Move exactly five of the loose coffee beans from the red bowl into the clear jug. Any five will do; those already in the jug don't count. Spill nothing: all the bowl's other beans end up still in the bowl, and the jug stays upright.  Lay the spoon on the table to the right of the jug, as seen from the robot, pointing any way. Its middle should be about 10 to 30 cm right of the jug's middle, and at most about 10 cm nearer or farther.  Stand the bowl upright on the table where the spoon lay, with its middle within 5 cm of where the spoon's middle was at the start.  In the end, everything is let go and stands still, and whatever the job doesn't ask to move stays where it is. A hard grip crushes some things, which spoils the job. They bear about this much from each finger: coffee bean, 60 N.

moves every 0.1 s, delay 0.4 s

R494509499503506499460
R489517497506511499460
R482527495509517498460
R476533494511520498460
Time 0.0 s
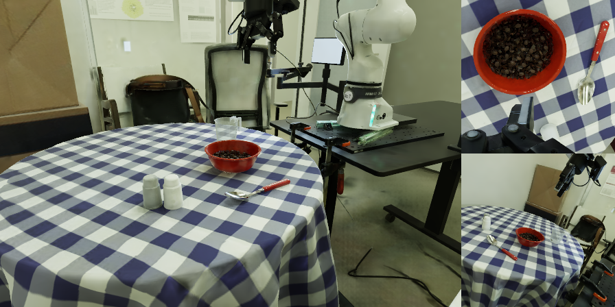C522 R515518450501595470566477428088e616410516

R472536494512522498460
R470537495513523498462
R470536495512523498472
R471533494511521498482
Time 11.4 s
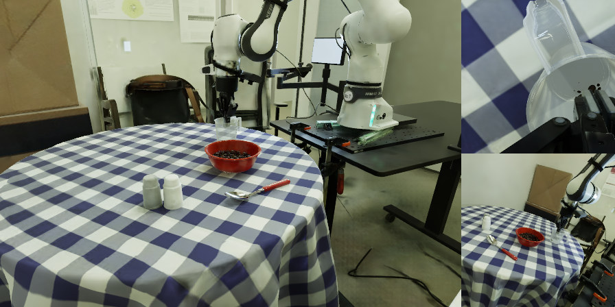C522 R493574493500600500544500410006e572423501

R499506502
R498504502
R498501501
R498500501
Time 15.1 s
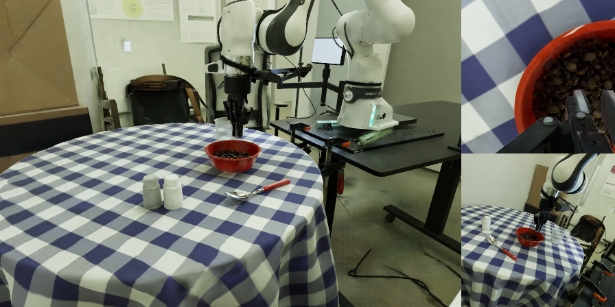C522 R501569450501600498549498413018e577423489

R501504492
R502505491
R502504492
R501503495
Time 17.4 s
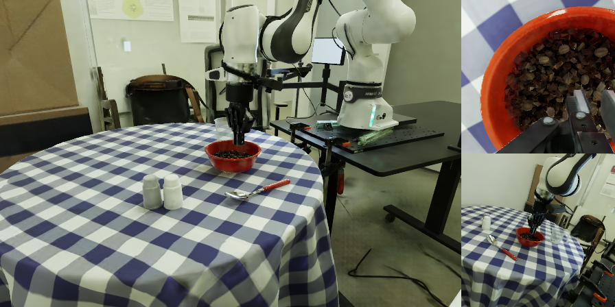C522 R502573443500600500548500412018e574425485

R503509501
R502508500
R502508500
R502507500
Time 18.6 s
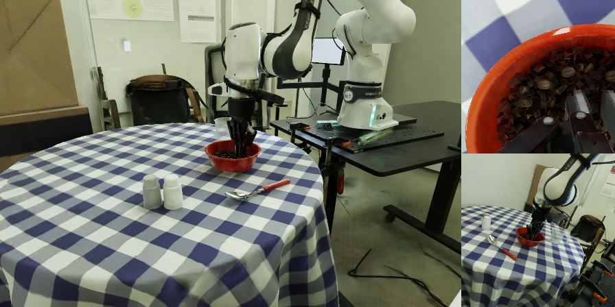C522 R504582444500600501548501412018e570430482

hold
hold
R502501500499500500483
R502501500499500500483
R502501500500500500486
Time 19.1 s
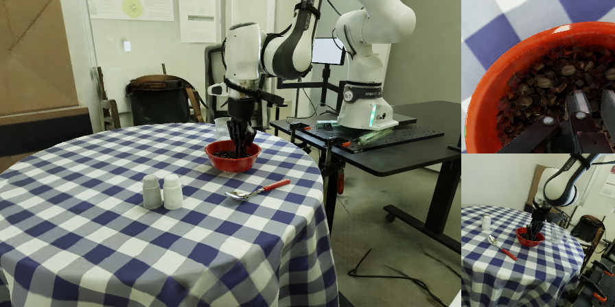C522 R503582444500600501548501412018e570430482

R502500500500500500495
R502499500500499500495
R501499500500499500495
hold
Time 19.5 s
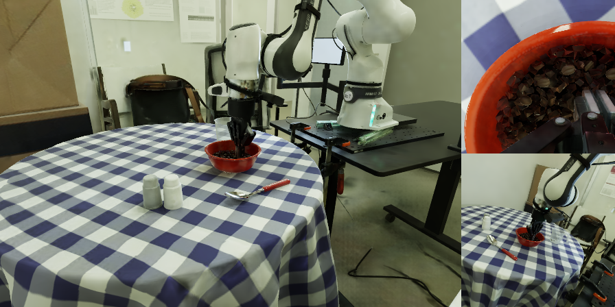C522 R503582444499600500548501412005e570430482

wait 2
R500488500500501500495
R500476500
R500456502500504500495
R501439506500507499495
R499434525501510499495
R497436542501511499495
R497455553501511499495
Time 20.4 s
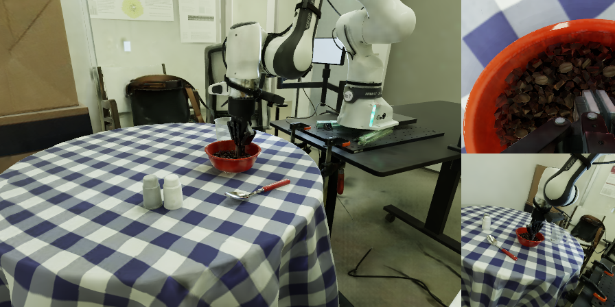C522 R503581443499600500548500412006e571428483

R497473557501510498495
R497488556501508498495
R495495555501506498495
R493497554501505498495
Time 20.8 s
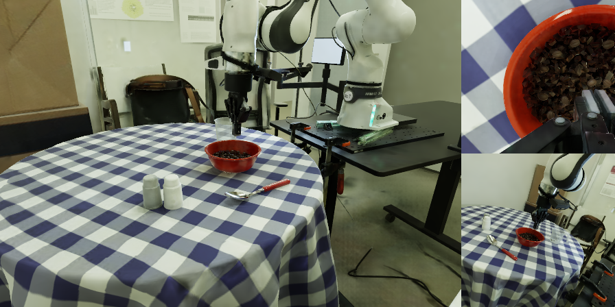C522 R500564448498600499542500409006e579421489

R492497552500505498495
R491496552500505499495
R491495551500505499495
R490494551500505499495
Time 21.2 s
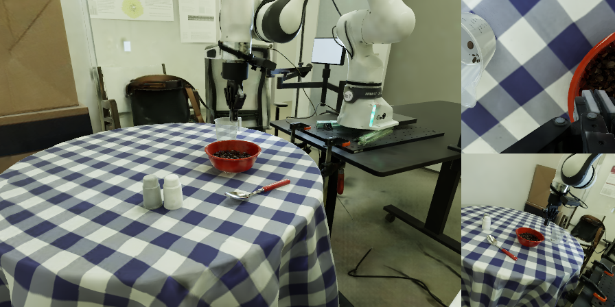C522 R499561464498600500534500406006e583418495

R490500549500505500495
R490506549500505500495
R493506536500503500495
R495517524
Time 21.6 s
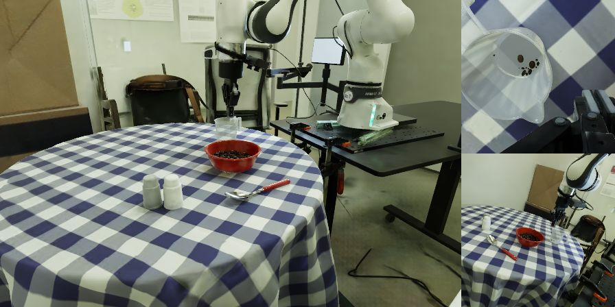C522 R496561479499600500529501404006e582418499

R496525513
R496528507
R496529506
R495526504
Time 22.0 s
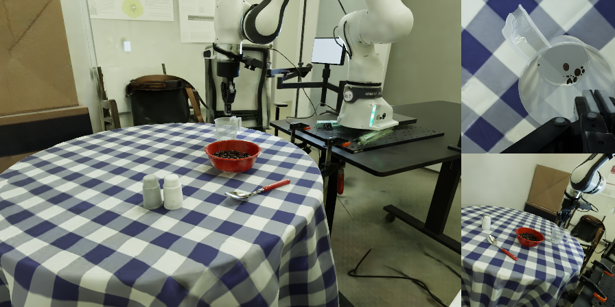C522 R494562492499600500525500403006e581418502

R494522503
R493518502
R493515502
R492511502
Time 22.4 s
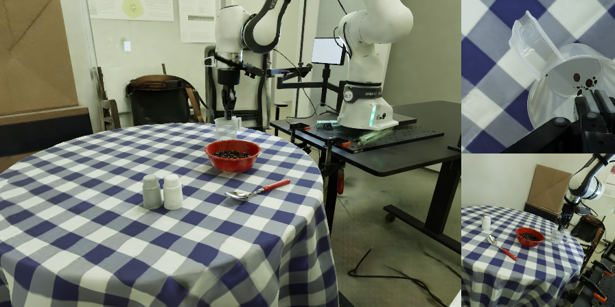C522 R495569494499600500524500403006e577420500

R491510502
R491510502
R491511502
R491510502
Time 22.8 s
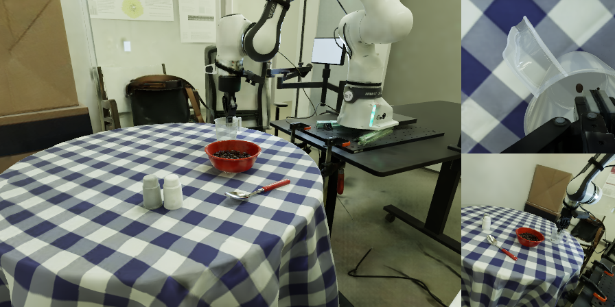C522 R495574494499600501524501403006e573422499

R491507502
R491505502
R491503501
R492502501
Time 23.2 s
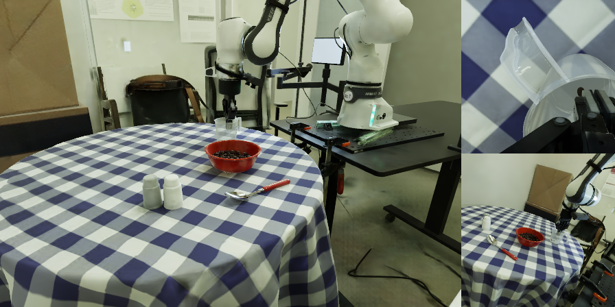C522 R495576494499600501524501403006e572424498

R492502501
R493502502
R496502501
R498502501
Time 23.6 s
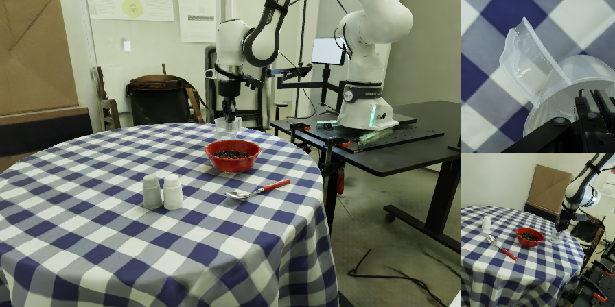C522 R495577494499600501524501403006e571424498

hold
hold
hold
R501499500
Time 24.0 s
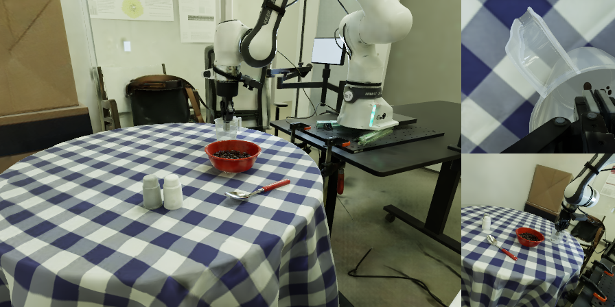C522 R493578495499600500525501403006e569425498

R501499500
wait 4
R501498500500501499514
R501498500500501499512
R501485500500501499511
R501472500500502500500
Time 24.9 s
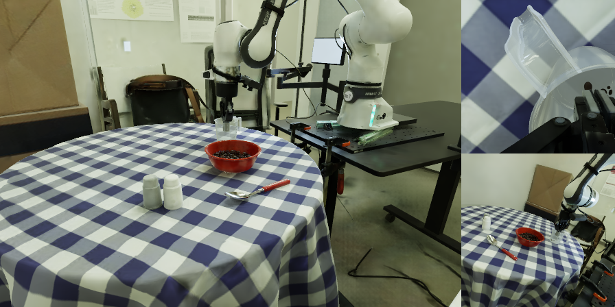C522 R493578495499600500525501403006e569425498

R501451496500503500500
R501433493500505500500
R501443479501507500500
R501460466501508500500
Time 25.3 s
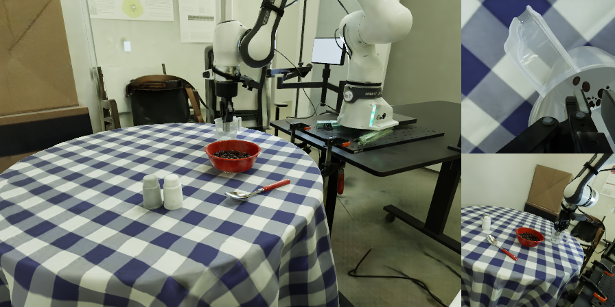C522 R493577494500600500524500403017e571424499

R501480458502509500500
R501495467502508500500
R498504466503508500500
R495509465503508500500
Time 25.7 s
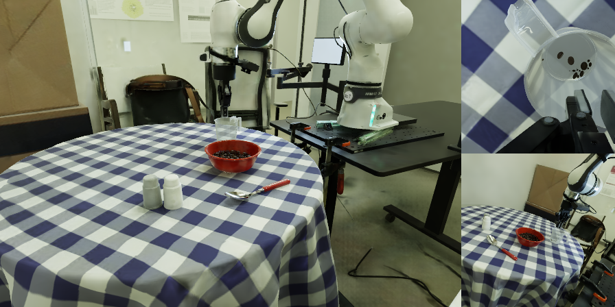C522 R491563491500600498521498402017e578419501

R493512459503508500500
R493512465503507499500
R492516464503507499500
R491519464503507499500
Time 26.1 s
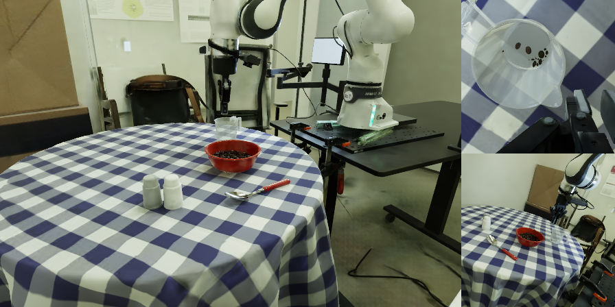C522 R491559479499600498514498401017e581418498

R491522462502507500500
R493521466502506500500
R493520469502506500500
R493518473501506500500
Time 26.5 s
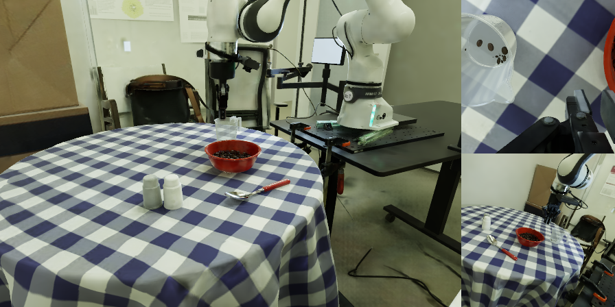C522 R490561468499600498509498400017e578421494

R492516477501506501500
R493515480501505501500
R494513483501504501500
R495511485501504501500
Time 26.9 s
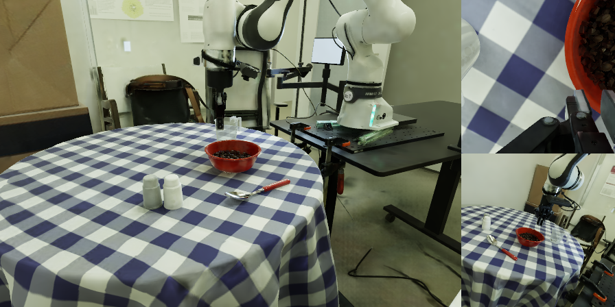C522 R489566458500600499505499400017e574424488

R496509489501504501500
R496508490501503501500
R497508489501503501500
R497509488501503501500
